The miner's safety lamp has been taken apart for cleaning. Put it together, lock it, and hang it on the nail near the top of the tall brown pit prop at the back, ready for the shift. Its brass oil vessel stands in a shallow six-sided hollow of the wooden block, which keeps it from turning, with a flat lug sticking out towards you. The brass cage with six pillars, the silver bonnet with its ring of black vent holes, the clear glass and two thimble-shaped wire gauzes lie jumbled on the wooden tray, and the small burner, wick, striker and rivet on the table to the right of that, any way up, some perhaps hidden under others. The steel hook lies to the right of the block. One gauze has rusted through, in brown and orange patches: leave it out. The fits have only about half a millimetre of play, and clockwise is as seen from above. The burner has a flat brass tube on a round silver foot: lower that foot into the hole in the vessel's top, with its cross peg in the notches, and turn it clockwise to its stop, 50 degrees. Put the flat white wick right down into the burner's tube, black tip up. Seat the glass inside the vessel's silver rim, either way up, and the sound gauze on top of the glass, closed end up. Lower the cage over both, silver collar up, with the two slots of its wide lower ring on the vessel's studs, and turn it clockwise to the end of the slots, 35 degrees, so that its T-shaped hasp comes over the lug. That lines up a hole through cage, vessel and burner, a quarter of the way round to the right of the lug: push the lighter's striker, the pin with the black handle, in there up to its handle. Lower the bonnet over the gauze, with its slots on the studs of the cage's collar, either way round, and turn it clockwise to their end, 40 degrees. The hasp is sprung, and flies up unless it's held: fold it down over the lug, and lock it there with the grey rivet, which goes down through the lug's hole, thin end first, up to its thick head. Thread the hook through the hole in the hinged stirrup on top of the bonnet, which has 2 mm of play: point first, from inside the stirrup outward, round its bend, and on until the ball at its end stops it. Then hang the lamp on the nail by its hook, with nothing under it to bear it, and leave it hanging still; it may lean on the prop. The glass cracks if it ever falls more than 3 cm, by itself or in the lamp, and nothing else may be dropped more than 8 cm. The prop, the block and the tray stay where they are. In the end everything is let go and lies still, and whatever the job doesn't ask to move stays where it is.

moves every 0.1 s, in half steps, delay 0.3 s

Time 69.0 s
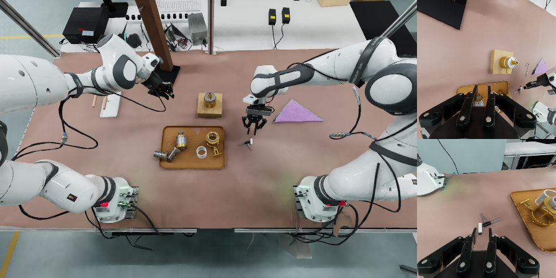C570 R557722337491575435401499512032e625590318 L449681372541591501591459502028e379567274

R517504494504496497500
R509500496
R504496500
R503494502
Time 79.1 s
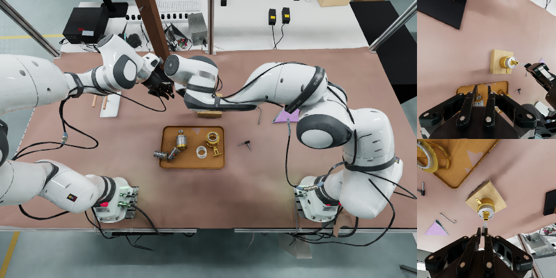C570 R496684387534584541423500564012e578608304 L449682372541591500591459502028e379567274

R519500506504508493490
R519500503503508495490
R517502503503508495490
R515502502503506495490
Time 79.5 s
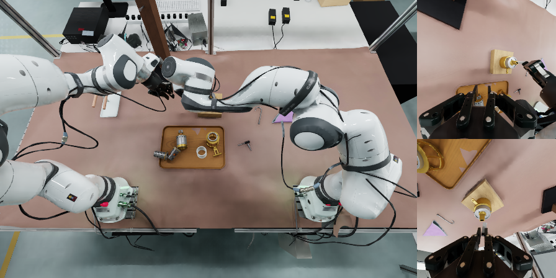C570 R495685389534584542424499565012e576611305 L449682372541591500591459502028e379567274

R515504502503506495490
R514504503503506495490
R514500503503506495490
R514496503503506495490
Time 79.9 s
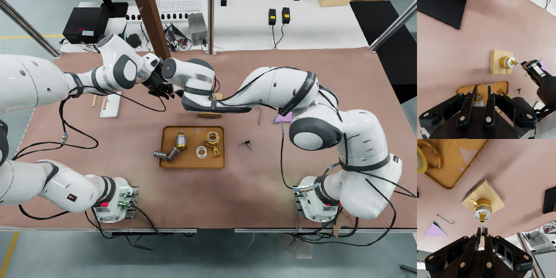C570 R496687389535584542424499565012e576612305 L449682372541591500591459502028e379567274

R513492505503506495490
R513490505505506496490
R513490505505506496490
R513490505505506496490
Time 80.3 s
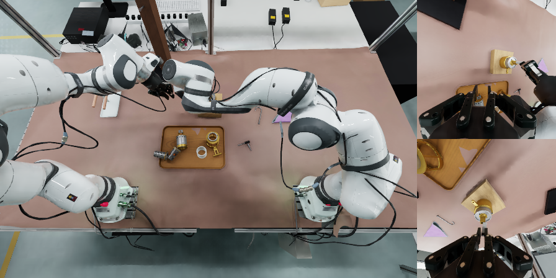C570 R496688388535584542424500565011e576612305 L449682372541591500591459502028e379567274

R512492502502504497490
R510492499
R508494498
R505496498
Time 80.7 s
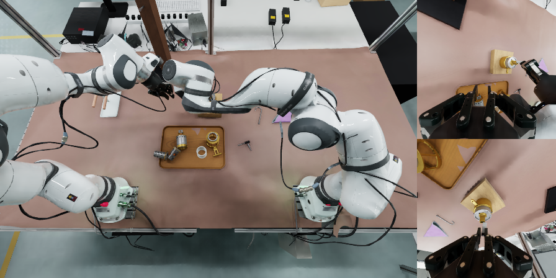C570 R496688389536583542425499566011e576612305 L449682372541591500591459502028e379567274

hold
hold
hold
hold
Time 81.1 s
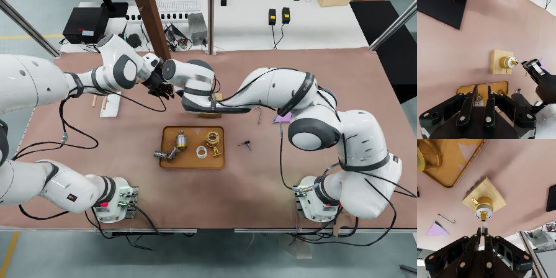C570 R497687389538583542426500567011e576612305 L449682372541591500591459502028e379567274

R500502496497500496490
R501502494494502494490
R498504495494500494490
R495508497
R493510501
R496508503496496500490
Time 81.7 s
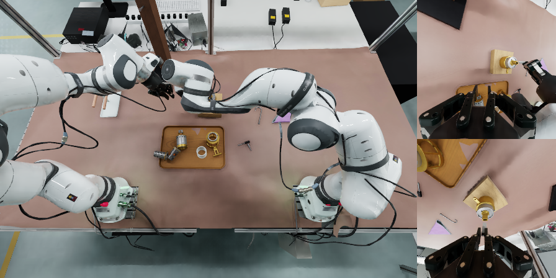C570 R498687388540582541427502568011e575613305 L449682372541591500591459502028e379567274

R498506503
R499506502496496500490
R497506501496496500490
R497508501496496500490
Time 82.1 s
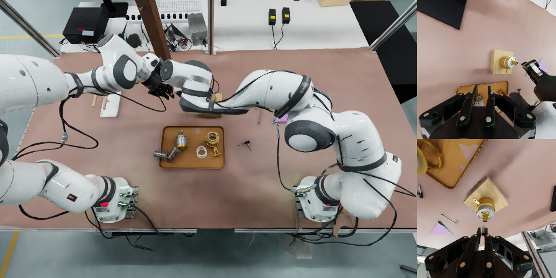C570 R498688388541582541427502569011e574615305 L449682372541591500591459502028e379567274

R497508501496496500490
R497508501496496500490
R497506501496496500490
R497504501
R497504501
R497502501
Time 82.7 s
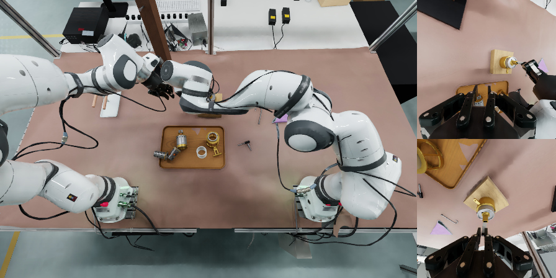C570 R498688388541582540427502569011e574615305 L449682372541591500591459502028e379567274

R498504499
R497504498
R498506499
R499506497
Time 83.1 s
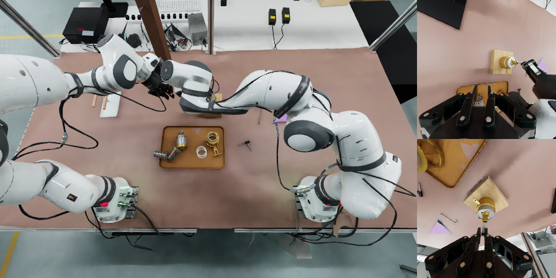C570 R498689388541582540426503567011e574616305 L449682372541591500591459502028e379567274

R499508497
R497506496
R497506496
R497508496
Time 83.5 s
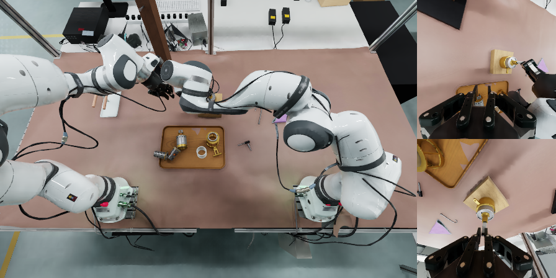C570 R498689389541582540426504567011e574616305 L449682372541591500591459502028e379567274

R497510496
R497512496
R497514496
R497518496
R497518496
R497518496
R497518496
R497518496
R497518496
R497518496
R497516496
R497516496
R497516496
R497516496
R497516496
R497516496
R497516496
R497514496
R496510495
R496510495
R496510495
R495510493
R495510493
R495510493
R493510492
R493510492
R493510492
R493510492
R493510492
R493512492
R493512492
R495514493
R496516495
R497516496
R499516497
R499516497
R499516497
R499516497
R499516497
R499516497
R499516497
R499516497
R499516497
R499516497
R499516497
R499516497
R499516497
R499516497
R499512497
R499506497
R499502497
R499498497
R500496496
R500492496
R498494495
R498494495
R498494495
R498494495
R498494495
R498494495
R498494495
R501494498
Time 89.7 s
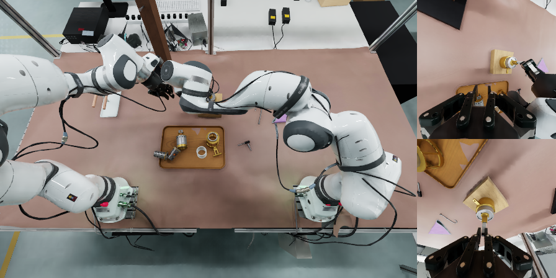C570 R498689389540582540426503567011e574616305 L449682372541591501591459502028e379567274

R501494498
R501494498
R501494498
R501494498
R501494498
R501494498
R501496498
hold
R501498498
R501500498
hold
R501502498
R501504498
R501504498
R501508498
R501510498
R501512498
R501514498
R501514498
R501514498
R501514498
R501514498
R501514498
R500512500
R500508500
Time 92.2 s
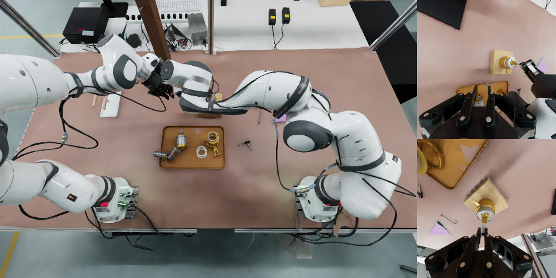C570 R497690388540583539426503567011e574616305 L449682372541591501591459502028e379567274

R500504500
hold
R500506500
R502510501
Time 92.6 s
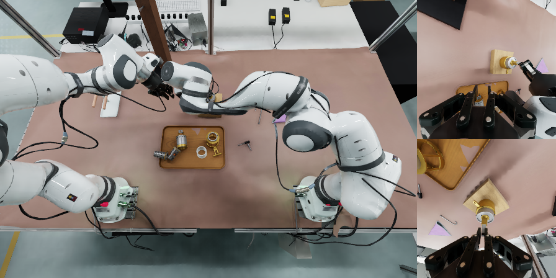C570 R497691388540583539426504567011e574617305 L449682372541591501591459502028e379567274

R502514501
R500518500
R500520500
R500522500
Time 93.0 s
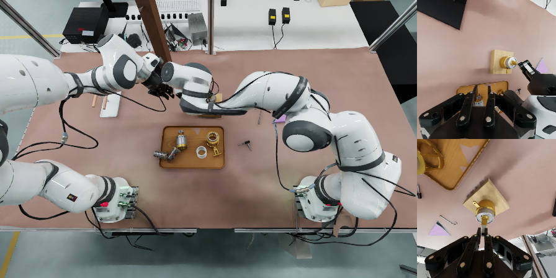C570 R497692388540583539426504567011e574617305 L449682372541591501591459502028e379567274

R502520501
R502516501
R503510499
R503504499
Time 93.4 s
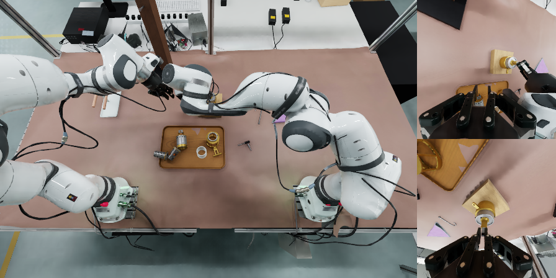C570 R497694388540583540426503567011e573617305 L449682372541591501591459502028e379567274

hold
hold
hold
R503500499500500500514
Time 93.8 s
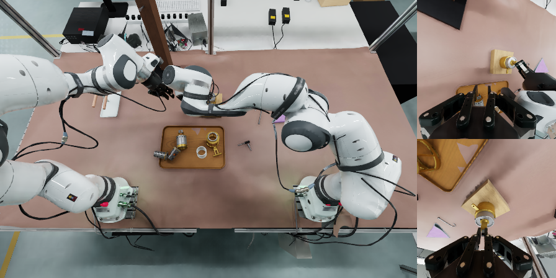C570 R497696388540583540426503567011e573618306 L449682372541591501591459502028e379567274

R503500499500500500512
R503500499500500500512
R501496503
R503490511
R502486513
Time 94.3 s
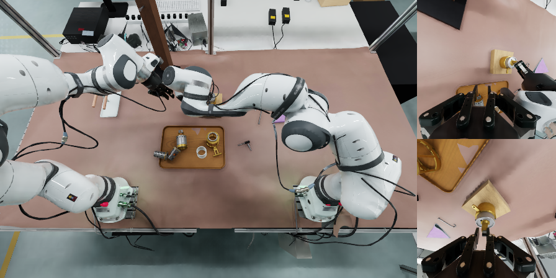C570 R497697387540583539426504567022e573618306 L449682372541591501591459502028e379567274

R502486513
R500488509
R496490507
R495494504
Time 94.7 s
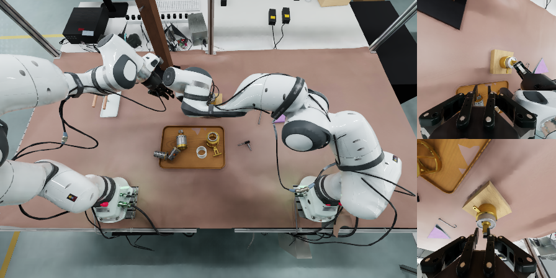C570 R498697387540583539427504568023e574617306 L449682372541591501591459502028e379567274

R496498503
R496484500
R494468499
R493454496
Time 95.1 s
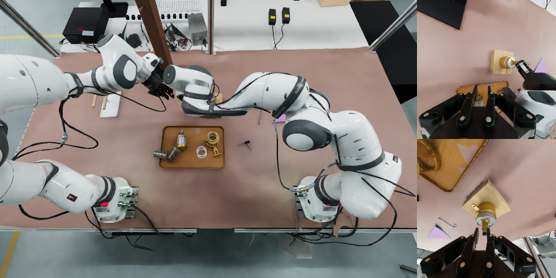C570 R498696388540583539427503568023e574617306 L449682372541591501591459502028e379567274

R497444494
R499442490
R500442488498498495500
R500444488497498494500
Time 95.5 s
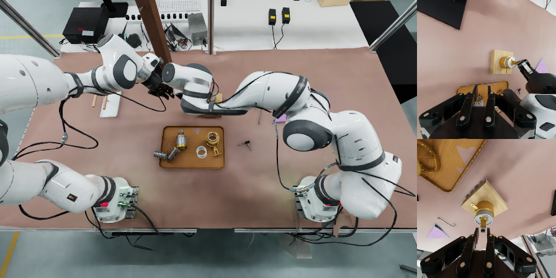C570 R496692388538583540427501568023e574616305 L449682372541591501591459502028e379567274

R500446488497498494500
R500448488496498495500
R498450487496498495500
R509460484499510506500
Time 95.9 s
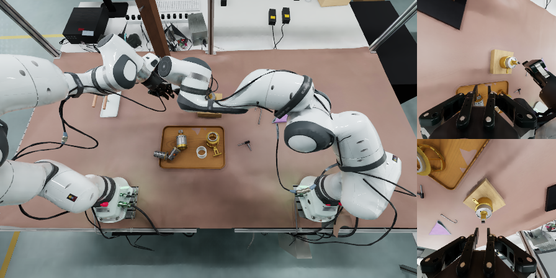C570 R495683388538583541427501568023e574615304 L449682372541591501591459502028e379567274

R519470483502522517500
R532484479503532527500
R543498476502538533500
R555506471499540534500
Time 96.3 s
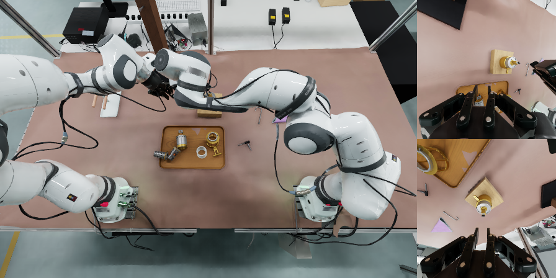C570 R495676388538583541428499569023e574614303 L449682372541591501591459502028e379567274

R562510466498542536500
R559512464499540531500 L516510475497502505500
R555512462496538528500 L532520451495502509500
R551512462495534525500 L545530431493504512500
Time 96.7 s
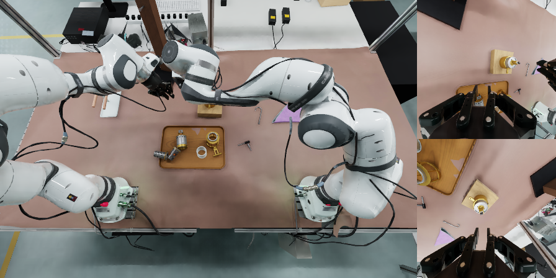C570 R497674388531587540441485579023e581604304 L449682372541591501591459502028e379567274

R536512468495526518500 L537524445494504510500
R533512470495524518500 L537526445494504510509
R532514472496528520500 L535528444496504511509
R532514472494530524500 L541534434492504514508
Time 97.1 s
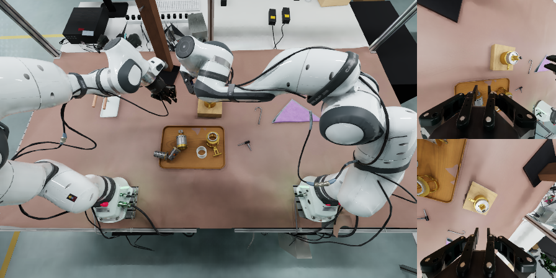C570 R504674386525590536459476588023e590594303 L454685364536593496593464502028e380567274

R530510475494524519500 L534528448494502510500
R533508477494526519500 L538530448494504510509
R534506475493528521500 L539534446493504512509
R534508475494532524500 L547540437492504514508
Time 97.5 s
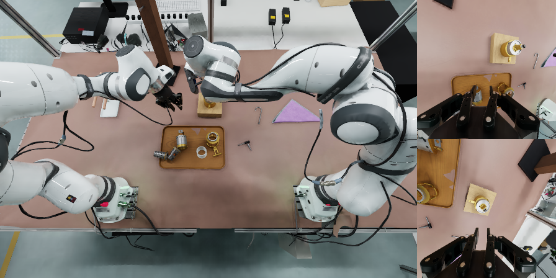C570 R506675385521591535469472591023e593590302 L458688356531595493595469501037e381567273

R529506477495526518500 L540536453494504510500
R530506478493526517500 L543540451494504510510
R530506475491528520500 L544544449493504512510
R531508476492532523500 L549548440490504515509
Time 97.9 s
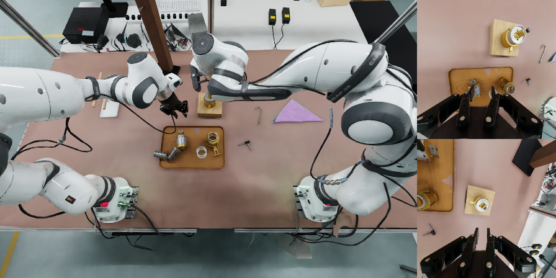C570 R510676385516593533484470594023e598586300 L464691346525596490597475501046e383567272

R529506482494526519500 L543538455491504511500
R531504481494528519500 L549540454491504511510
R532504479491530520500 L551540453491504511509
R532504479492534523500 L559546443490506513508
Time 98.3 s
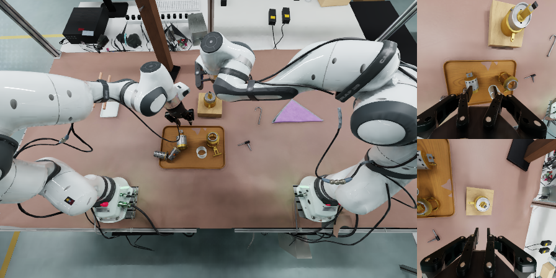C570 R513676384512595530496470595023e601583298 L469696337518597486598482500056e386567274

R529502482493526517500 L551538457492504510500
R530502482492528518500 L554542457491504511509
R530502482491530520500 L554546452490504513509
R532502483492534523500 L559552443488506514508
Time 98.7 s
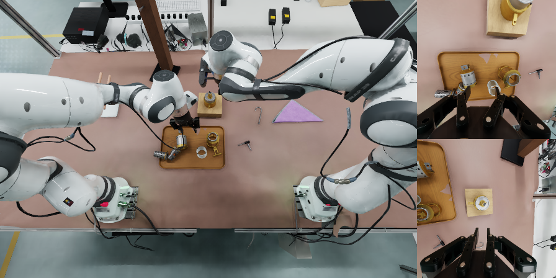C570 R516677383508596528510471595023e605581297 L474700328512598483599487499065e389569276

R530502487493526517500 L551544457491504509500
R531500485492528518500 L550554459490506510500
R530500482491532520500 L546564459490504513500
R532500483490536522500 L549572454490506515500
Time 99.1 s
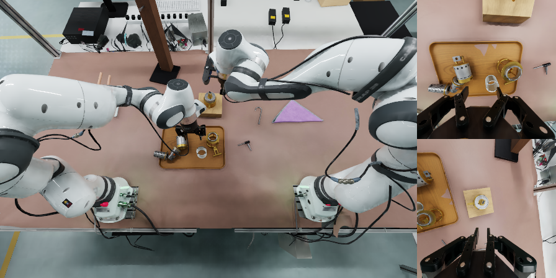C570 R518678382504597526521474594023e607579295 L478704321507598480600493498074e393570278

R541500484488542525500 L544560465491504511500
R545500484487546527500 L537544479493504505500
R550500484486550529500 L525526496
R551500482484552528500 L518514505
